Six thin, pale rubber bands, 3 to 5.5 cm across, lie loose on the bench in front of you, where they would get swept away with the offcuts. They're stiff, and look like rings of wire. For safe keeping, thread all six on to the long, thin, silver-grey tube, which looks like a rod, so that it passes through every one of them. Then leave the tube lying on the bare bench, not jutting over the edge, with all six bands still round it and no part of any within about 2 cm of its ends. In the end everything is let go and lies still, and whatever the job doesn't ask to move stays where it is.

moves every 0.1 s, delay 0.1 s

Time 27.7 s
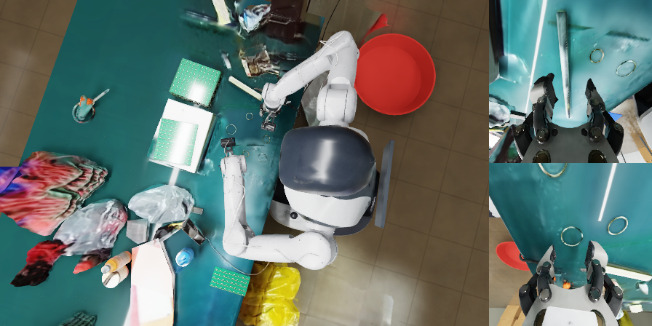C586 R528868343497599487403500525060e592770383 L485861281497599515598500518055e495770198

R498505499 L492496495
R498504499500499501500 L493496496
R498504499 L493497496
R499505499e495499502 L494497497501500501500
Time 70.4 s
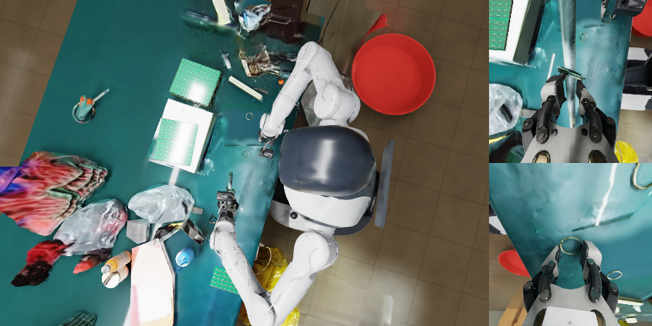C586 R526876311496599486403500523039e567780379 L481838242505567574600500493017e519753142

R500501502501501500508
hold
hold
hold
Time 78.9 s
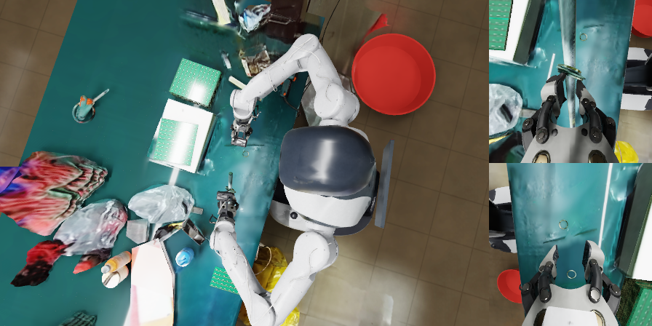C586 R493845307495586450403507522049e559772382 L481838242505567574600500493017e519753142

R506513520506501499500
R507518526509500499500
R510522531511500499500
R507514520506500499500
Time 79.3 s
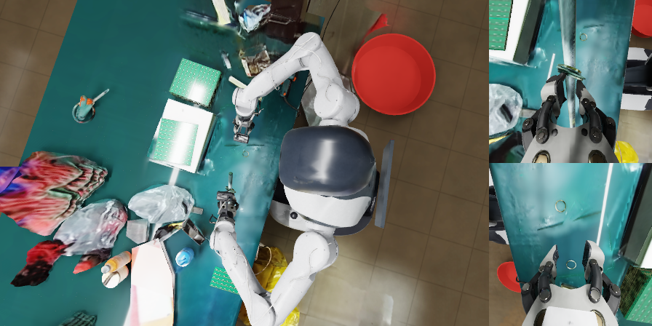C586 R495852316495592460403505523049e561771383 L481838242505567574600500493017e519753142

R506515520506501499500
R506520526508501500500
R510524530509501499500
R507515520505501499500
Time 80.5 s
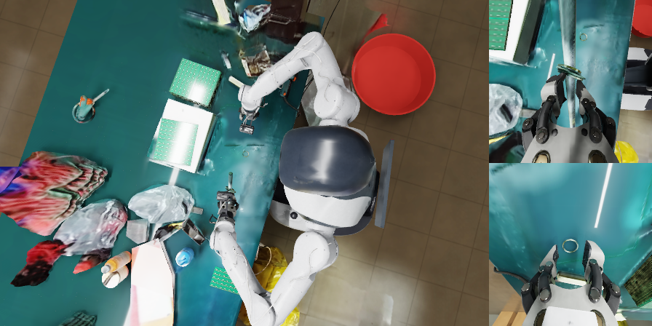C586 R502869338496598482403500524049e565771384 L481838242505567574600500493017e519753142

R502505507502500500500
R502504506
R502505506502500500500
R502504507
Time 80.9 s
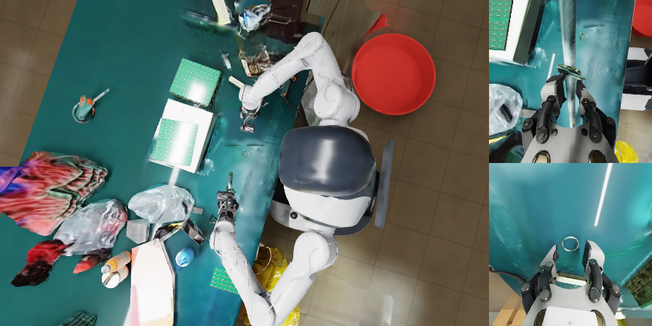C586 R502871341496599485403500523049e565772384 L481838242505567574600500493017e519753142

R502504506
R501502503
R501501503
hold
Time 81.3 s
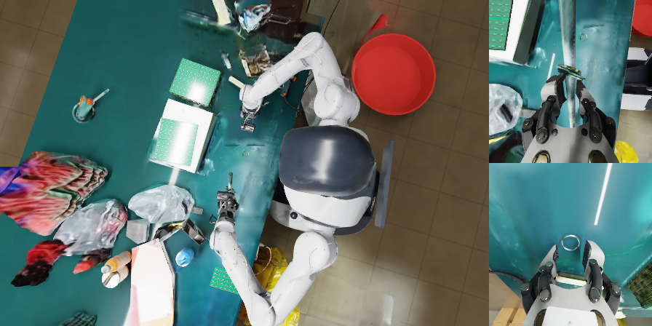C586 R503873342496599485403500523049e565772384 L481838242505567574600500493017e519753142

hold
R500503502501501500500
R501505502
R501507500
R500507499
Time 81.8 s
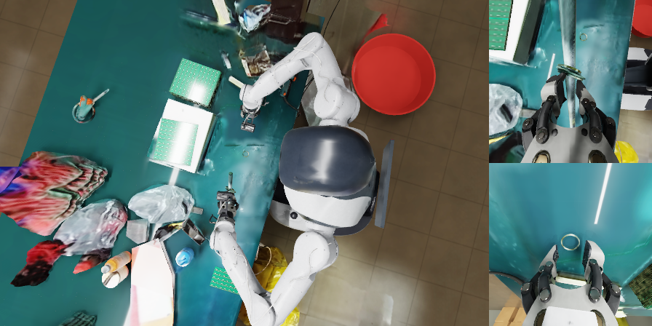C586 R503874343496599487403499524049e565772383 L481838242505567574600500493017e519753142

R500504499
R500503499
R499503499
R499502499501500499495
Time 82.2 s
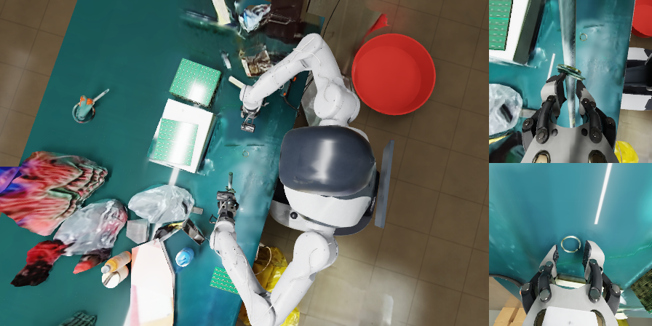C586 R503876343496599487403500524049e565773383 L481838242505567574600500493017e519753142

R500501499500500499495
R499501499500500500495
R499500500500501500495
R499500500500501500495
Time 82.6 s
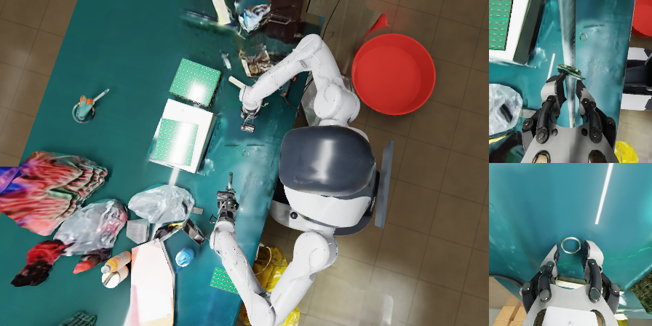C586 R503876342497599487403500524044e565773383 L481838242505567574600500493017e519753142

R499501500500500501495
R499501500500500501495
R501501501501500500495
R502501501501500499495
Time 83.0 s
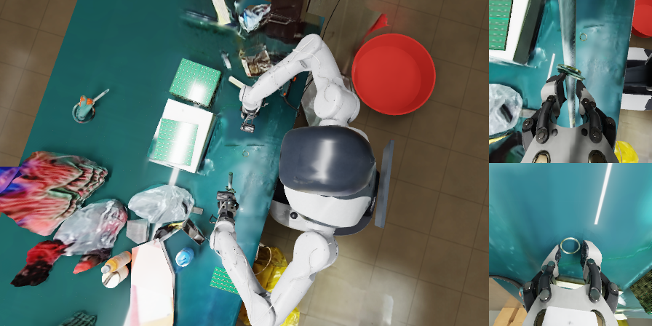C586 R503876342496599486403500524039e565773383 L481838242505567574600500493017e519753142

R501501501500500499495
R501501501500500500495
R501501501500501500495
R501501501501501500495
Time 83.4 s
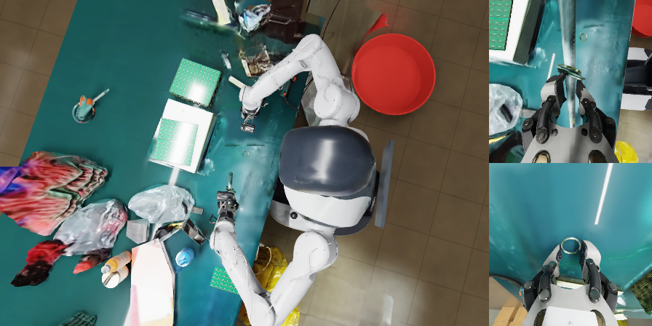C586 R503876342497599486403500524035e565773383 L481838242505567574600500493017e519753142

R501501501501501500508
hold
hold
hold
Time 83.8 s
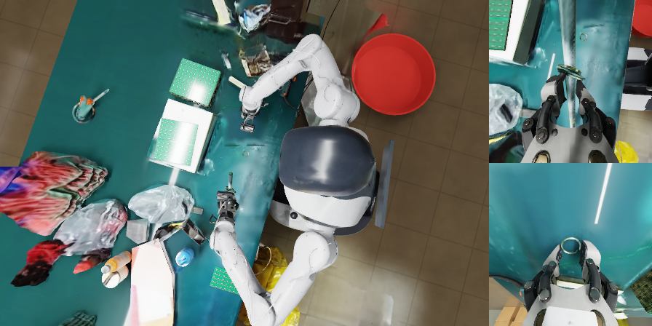C586 R503876342496599487403500524035e565773383 L481838242505567574600500493017e519753142

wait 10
R501491499499500500500
R500480498
R493470484493500501500
R486464470487500502500
R482463461484500502500
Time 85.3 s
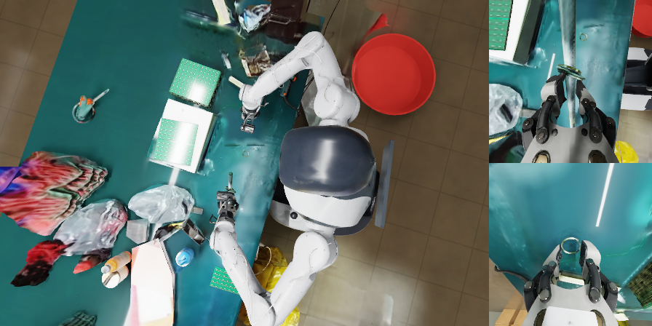C586 R503868337497598480403502524035e565771384 L481838242505567574600500493017e519753142

R481464458483500502500
R480464455482500503500
R481464453482500503500
R481464454482500503500
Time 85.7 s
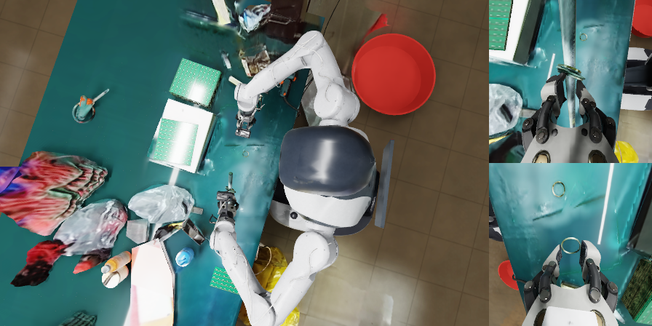C586 R497855320496590457403507524035e563770384 L481838242505567574600500493017e519753142

R481464453482499502500
R482464454483499502500
R481464454483500503500
R482464454484500502500
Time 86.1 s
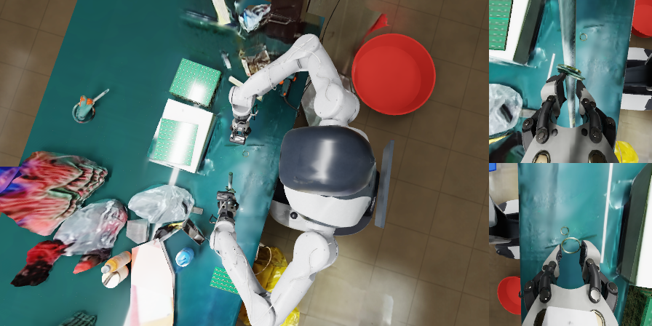C586 R491841302495577436403511521035e559773381 L481838242505567574600500493017e519753142

R482464453484500502500
R483463452485500502500
R485463452485500502500
R488466455488500502500
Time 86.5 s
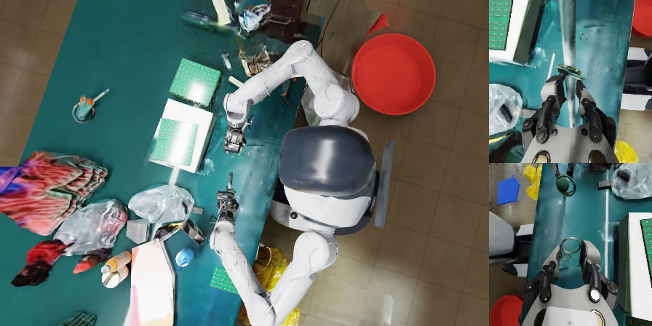C586 R484826281493559419403514519035e553778376 L481838242505567574600500493017e519753142

R491469457491500501500
R496475467494499501500
R498481475496499502500
R498490488
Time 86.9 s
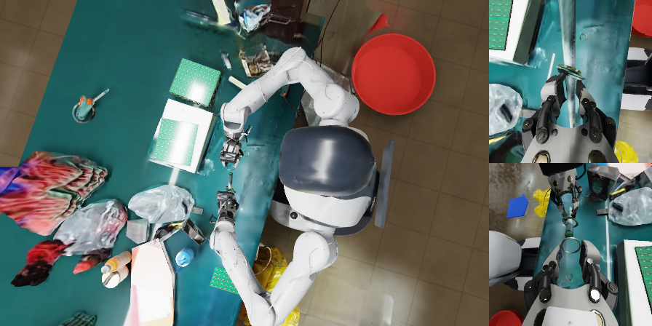C586 R482818269493552415403516518035e548781372 L481838242505567574600500493017e519753142

R499494495
R499497499
R499497499
R499497499
R499498500
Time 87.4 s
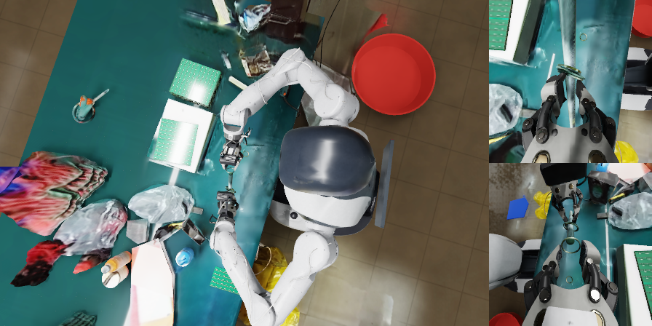C586 R482817266493551414403515517035e547781371 L481838242505567574600500493017e519753142

hold
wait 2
R501503498
R502506496
R502511490
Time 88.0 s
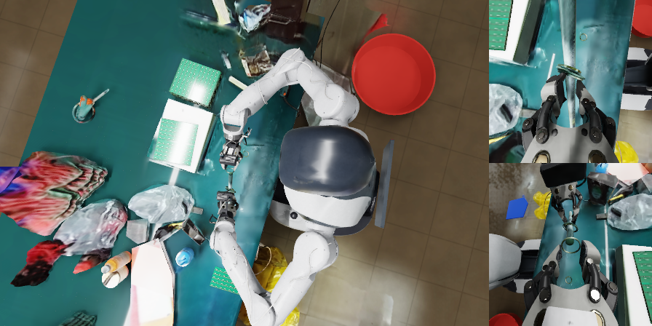C586 R482817266492551414403514517035e547781371 L481838242505567574600500493017e519753142

R501514485
R502510489
R502508490
R500510491
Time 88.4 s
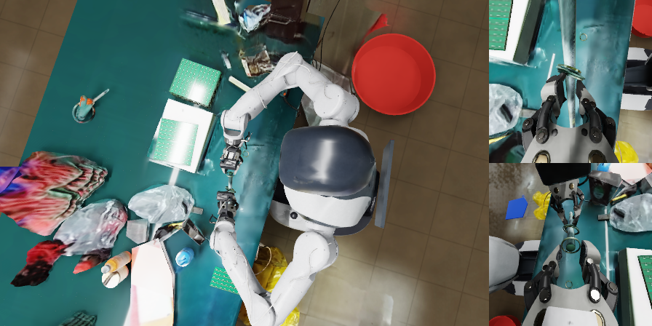C586 R482820262492551414403514517035e546784368 L481838242505567574600500493017e519753142

R501510489
R501509491
R501507493
R501507494
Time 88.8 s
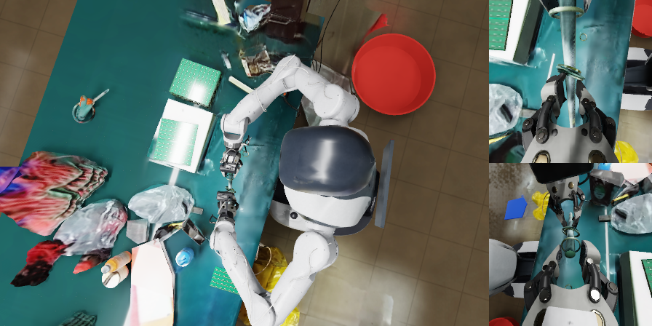C586 R482823259492551414403514517035e545786366 L481838242505567574600500493017e519753142

R501506494
R501506494
R501506494
R501505496
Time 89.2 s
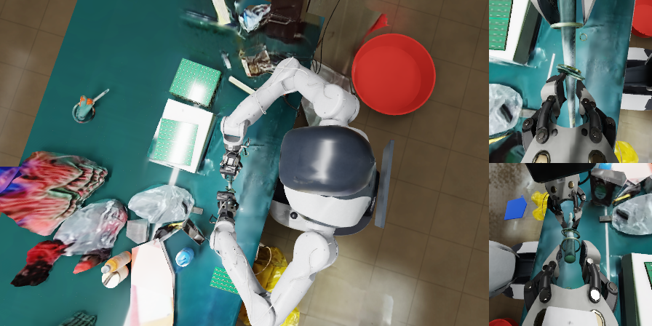C586 R482824256492551414403514517035e544787364 L481838242505567574600500493017e519753142

R502504498500500499514
R501503500500500499508
R501502500
R502502500
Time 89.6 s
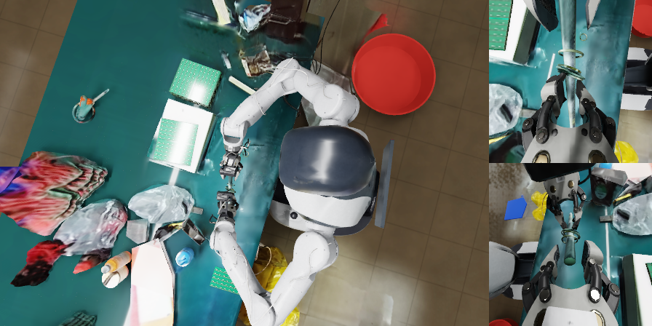C586 R481825256492551414403515517044e544787364 L481838242505567574600500493017e519753142

R502502500
R502502500
hold
hold
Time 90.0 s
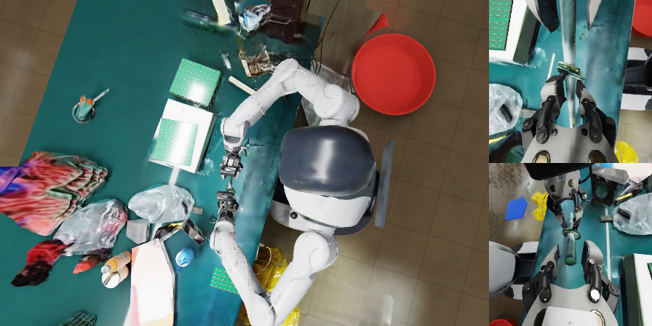C586 R482825256493551414403515517044e544787364 L481838242505567574600500493017e519753142

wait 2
R500498511
R501496522
R501497533
R502499537503501500500
R502500535504501500500
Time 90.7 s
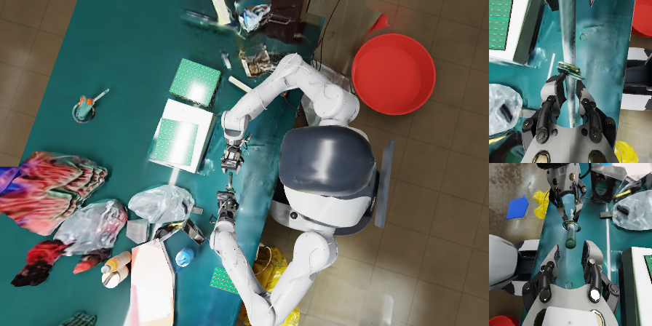C586 R483825264493551414403515517044e547784369 L481838242505567574600500493017e519753142

R504508532509500500500
R507517531513500500500
R506515523511501500500
R507519518513501499500
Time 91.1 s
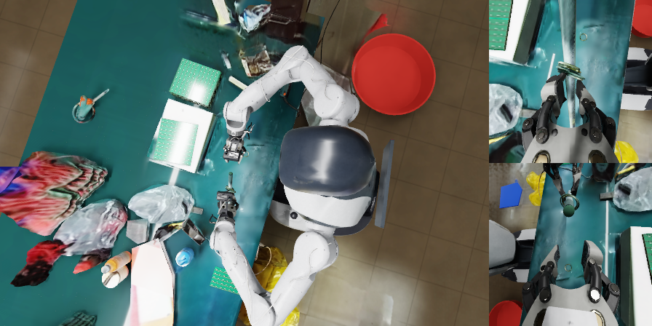C586 R486829276493562421403514519044e551780374 L481838242505567574600500493017e519753142

R509526517517500499500
R512530515519499499500
R511530514518499499500
R507517506510499500500
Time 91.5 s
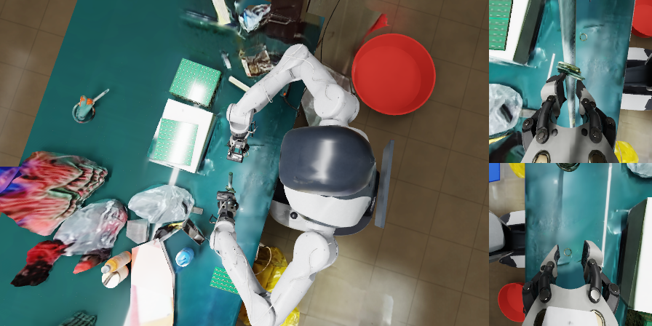C586 R490841284494579439403510522044e551779375 L481838242505567574600500493017e519753142

R506518504510500500500
R508527508514500500500
R508521504510499499500
R508522503510500499500e498512489
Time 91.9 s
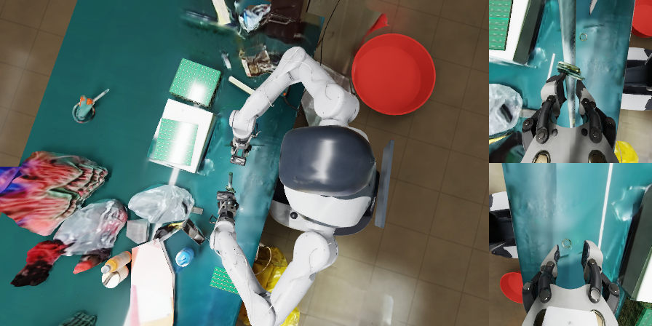C586 R492850287495588453403506523044e549781373 L481838242505567574600500493017e519753142

R507529506514500499500e496515485
R510525501511500498500
R507521500509500499500
R505521502509500500500
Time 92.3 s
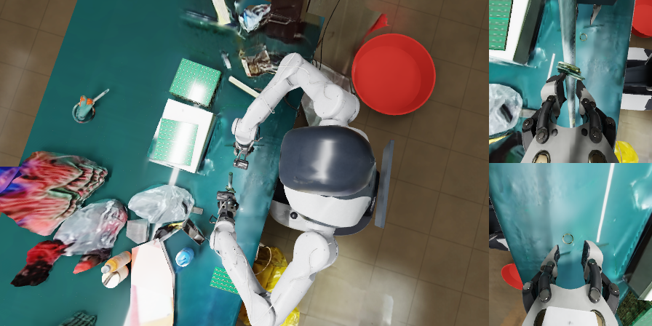C586 R495860290495595469403503524044e548785368 L481838242505567574600500493017e519753142

R506521501508499499500
R506517500506499499500
R503511499504500499500
R503509500504500499500
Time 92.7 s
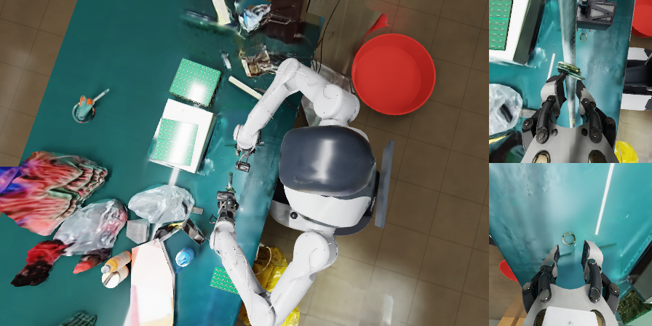C586 R497867291496598479403502524044e547788365 L481838242505567574600500493017e519753142

R501508500504500500500
R502507500
R502506500502500500500
R501507500503501500500
